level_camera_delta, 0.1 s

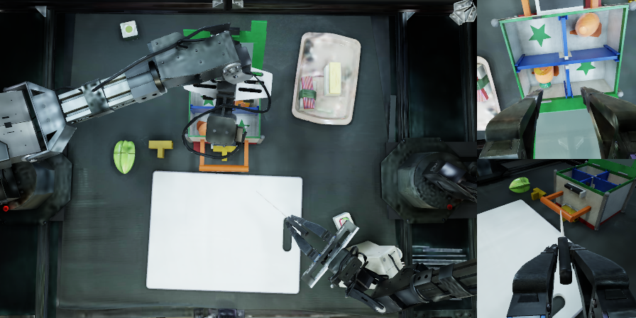R 131 737 -84, -75 22 62, 63 -4 77, 10. L 0 697 176, 1 100 -6, -100 1 8, 41. Camera 856, 2 100 7, 100 -2 0

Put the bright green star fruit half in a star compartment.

R500500500500500500490 L425485483484507502511
